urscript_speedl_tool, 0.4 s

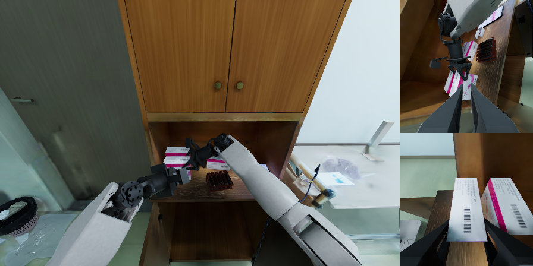R -69 493 541, -83 56 2, 1 -1 100, 52. L -77 412 400, 51 42 75, 28 74 -61, 16. Base. Camera 582, 0 51 86, 100 0 0

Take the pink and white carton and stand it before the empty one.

speedl(in_tool([-0.009, 0.001, 0.019, 0.03, 0.01, 0.03]), a=5) # right
rq_move(115) # right
speedl(in_tool([0.000, 0.000, 0.000, 0.00, 0.00, 0.00]), a=5) # left
rq_move(255) # left
set_base([0.000, 0.000, 0.000])
